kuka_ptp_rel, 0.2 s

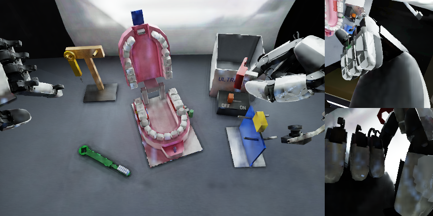R joints -42 -46 43 55 49 -52, 446 -117 198, 31 95 -8, -95 32 8, 11, tips 39 90 67, 40 54 73, 25 72 4, 39 72 -9, 54 69 -26. L joints 74 -30 65 26 -82 54, 405 274 208, 0 -39 -92, 34 -87 36, 54, tips 28 -109 72, 31 -32 74, 17 -69 6, 32 -69 -7, 46 -70 -20. Camera 180 42 485, 59 3 -81, -1 -100 -5

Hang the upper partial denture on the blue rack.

R: PTP_REL {A1 -4.60, A2 2.00, A3 1.30, A4 -10.45, A5 1.05, A6 4.03}
R: GRIP(0.0)
L: GRIP(59.0)
